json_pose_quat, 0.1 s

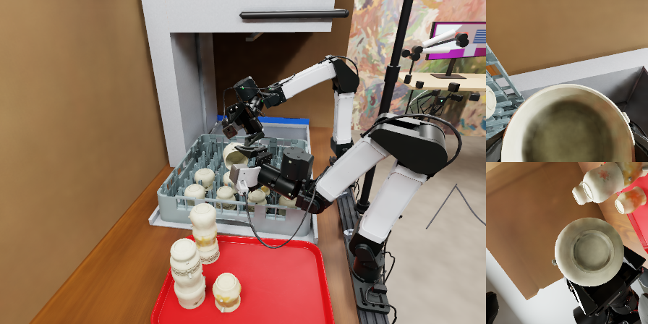R 372 -3 282, 11 97 -20, -50 -11 -86, 93. L 359 103 248, 88 -45 12, -19 -10 98, 67. Camera 207 764 624, 17 -85 -49, -98 -19 -2
{"right": {"position": [0.372, -0.003, 0.282], "rotation": [0.622, -0.737, 0.235, 0.121], "gripper": 0.093}, "left": {"position": [0.359, 0.103, 0.248], "rotation": [0.602, 0.594, 0.293, 0.446], "gripper": 0.067}}

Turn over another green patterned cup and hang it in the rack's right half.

{"right": {"position": [0.371, -0.003, 0.282], "rotation": [0.622, -0.736, 0.236, 0.122], "gripper": 0.094}, "left": {"position": [0.362, 0.104, 0.267], "rotation": [0.615, 0.576, 0.287, 0.455], "gripper": 0.026}}
